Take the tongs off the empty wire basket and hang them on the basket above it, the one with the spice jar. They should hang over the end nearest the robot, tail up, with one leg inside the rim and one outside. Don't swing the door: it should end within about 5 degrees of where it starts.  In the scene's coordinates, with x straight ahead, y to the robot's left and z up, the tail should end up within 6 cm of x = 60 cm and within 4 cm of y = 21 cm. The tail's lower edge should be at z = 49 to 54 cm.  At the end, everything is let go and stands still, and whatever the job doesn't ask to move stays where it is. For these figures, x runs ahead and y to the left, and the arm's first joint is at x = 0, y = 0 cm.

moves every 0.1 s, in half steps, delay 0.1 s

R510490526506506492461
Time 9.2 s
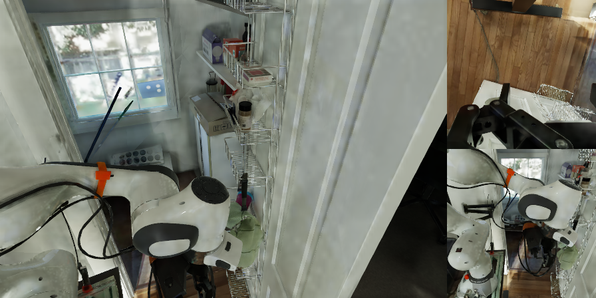C534 R477664340484599501450491586088e379562301

R520478554514514482461
R523474567516518479463
R522468579519520476472
R522464586521524472481
R519468578519522476490
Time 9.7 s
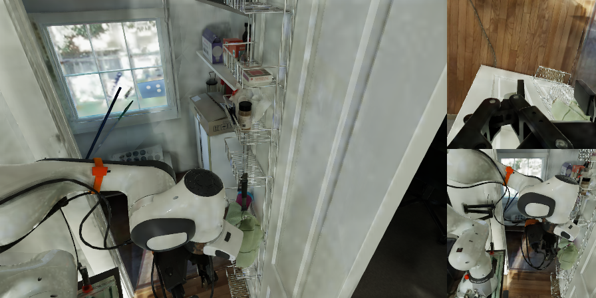C534 R482661348494599509455489589054e378563300

R518466580520522474500
R519466582523524473500
R518468575522522475500
R517468577522524475500
R520466579523524473500
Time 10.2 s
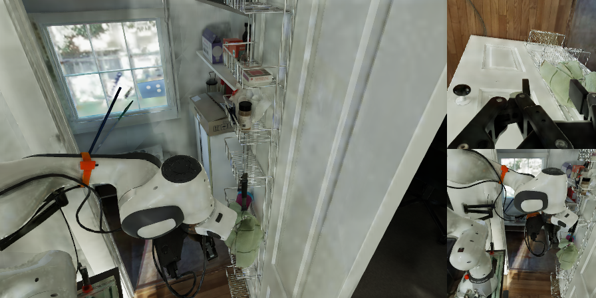C534 R488655363512597521464485592048e374565299

R517470573521522476500
R518468575521522476500
R520466579522524475500
R519470572521522476500
R520470574521522476500
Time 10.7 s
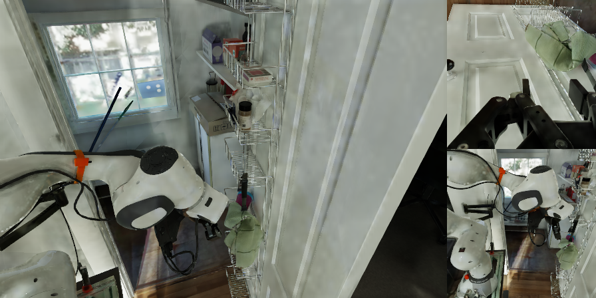C534 R493649378530591530473478594048e373565299

R523470578522524475500
R521474572520522478500
R524476576520522478500
R530474576523524477500
R532478566520522480500
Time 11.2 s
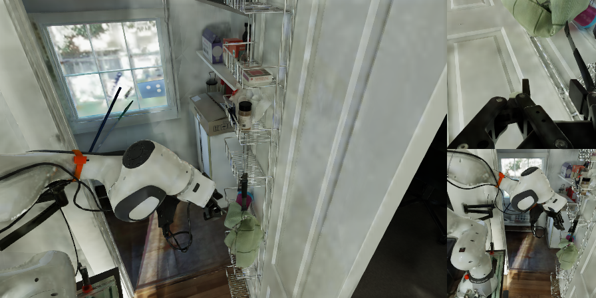C534 R497642392549580536480470593048e373565303

R535478570520524480500
R538474569520522480500
R537472571520522480500
R530478552514516487500
R528480545512514488500
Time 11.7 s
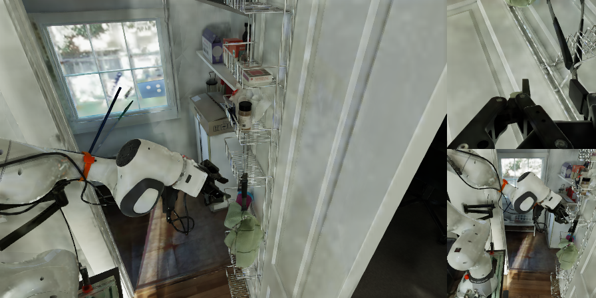C534 R501638404564567537487462592048e374563315

R526480540511512490500
R525478539511512490500
R522482536510510491500
R519484532509510493500
R519484528509508493500
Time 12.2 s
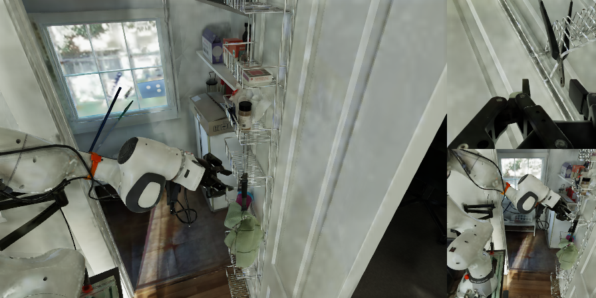C534 R504636411570561537489458590048e374564324

R517484525509508495500
R517484525509508495500
R517484525507508494500
R515486522507506494500
R512488514506504496500
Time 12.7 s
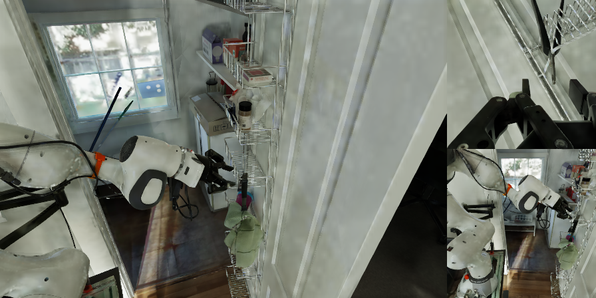C534 R506635414573558536491456589048e373565330

R509490508505504498500
R508490506
R508492506
R508492506
R507492505
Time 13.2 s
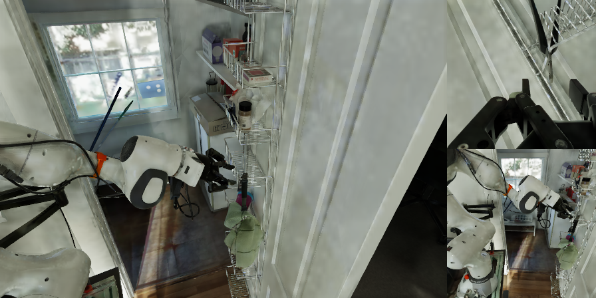C534 R506634415574556536491455589048e373565331

R505494504
R501496503
hold
hold
hold
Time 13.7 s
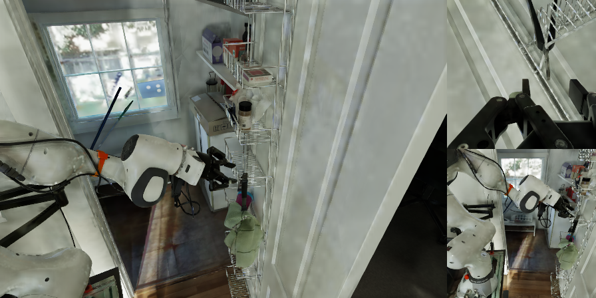C534 R507633416575556536492453588048e374565333

hold
R517516516
R533526530499500497500
R541532537
R546532535
R541526531
R536518527
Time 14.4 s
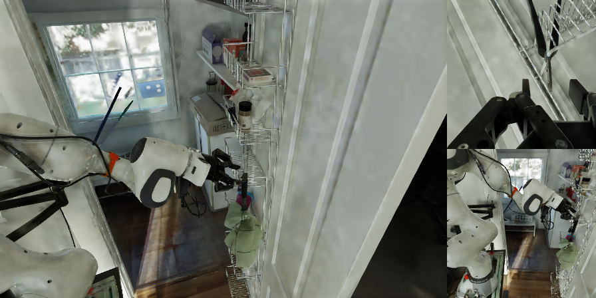C534 R512638419576555535492454589048e378566341

R530514526
R523512523
R520510520
R517508516
R515508515
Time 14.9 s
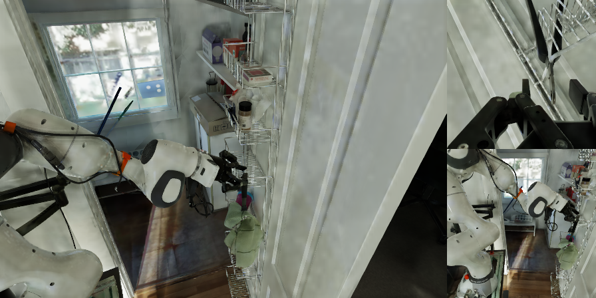C534 R517641422576555535493454588048e385565346

R515508515
R513506514
R509502510498498499460
R505498509498498499460
R503496508499496497460
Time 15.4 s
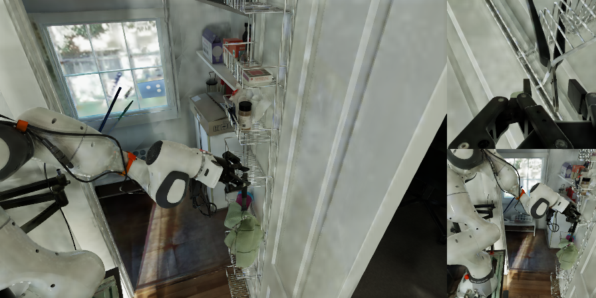C534 R519643424576555535493453588041e388565348

R501498507498496499464
R502498505498496499473
R500498504500498500481
R501498503500498500490
R500498500500500500495
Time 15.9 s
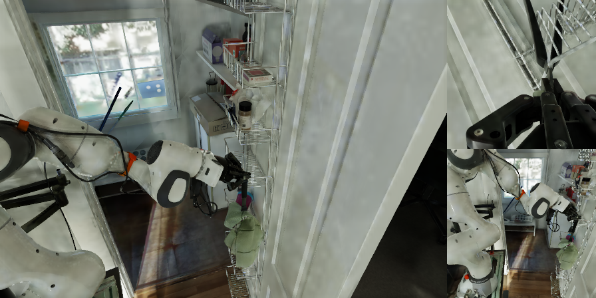C534 R519643424575555536492454588005e388565348

hold
hold
hold
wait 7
R500482489
R498466480
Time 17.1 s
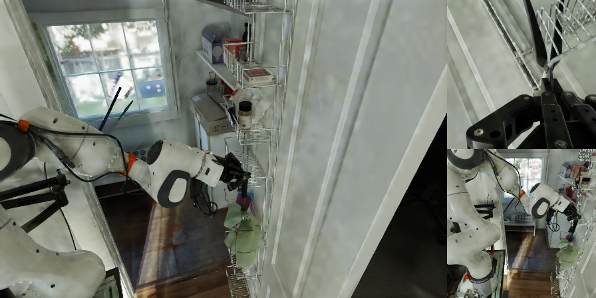C534 R519642424575555536492454588005e388565347

R498446469
R494442463494498499496
R489434454493496497496
R492408442493496491496
R489396425491496485496
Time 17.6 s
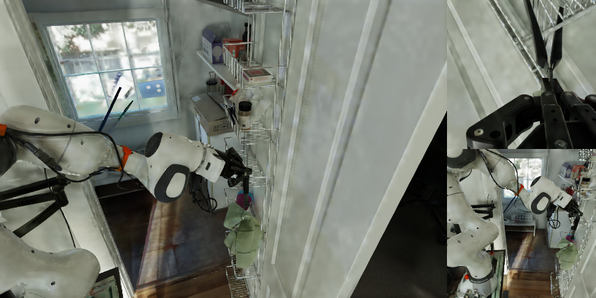C534 R520633420574556536493452588005e386562339

R477402416489496484496
R471398411490498487496
R465392409489498491496
R462378421488498493496
R462368431485498494496
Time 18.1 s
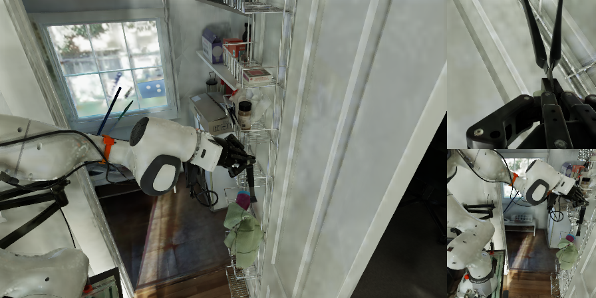C534 R520611407578552536489454588005e376563326

R463358454482500492496
R468352469478500490496
R469350480474500489496
R475350483470502489496
R476352485468504488496
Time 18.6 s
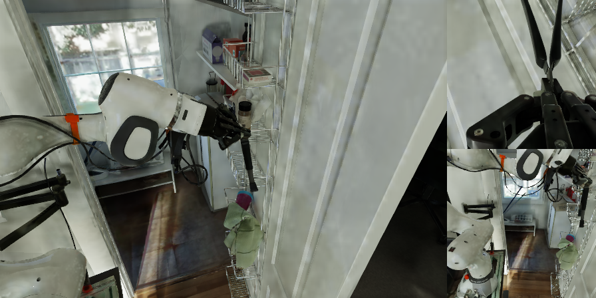C534 R514583399581550532488461591005e363569320

R474352491466504488496
R472354499464504487496
R471356507463504486496
R468362530459506484496
R464368548454508485496
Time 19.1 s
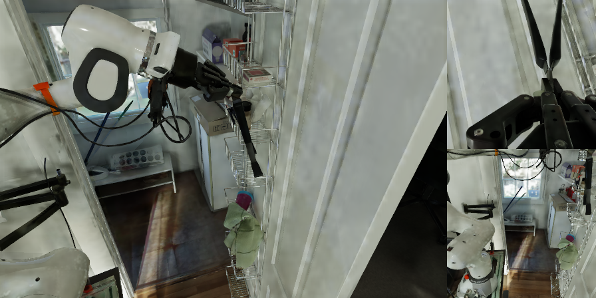C534 R507553397586547521489478597005e360572324

R464372567455508487496
R466374579459508489496
R476378581469506491496
R483382580479502493496
R498420571486500498496
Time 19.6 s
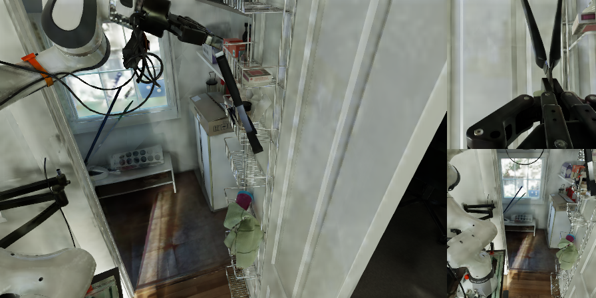C534 R496529407592539505495500600005e364572335

R509454560490498502496
R515482550493496506496
R516498544494496504496
R514502539496496505496
R510506537496498505496
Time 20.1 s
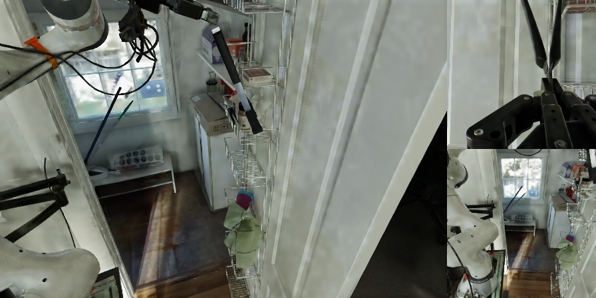C534 R495520414593538503495503600005e371569340

R508506536496498505496
R508506536494498504496
R509506530495498502496
R511506524
R511508520
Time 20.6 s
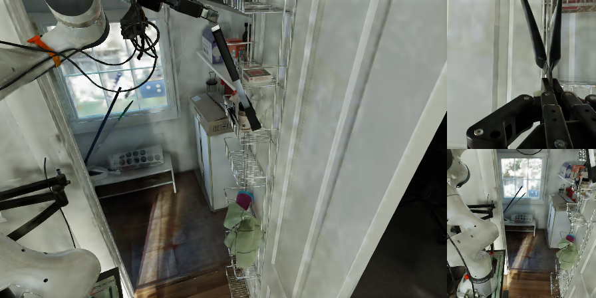C534 R494519418592538503495503600005e373569342

R512508518496498505496
R513508516496498505496
R511508516496498505496
R512506514
R507504509
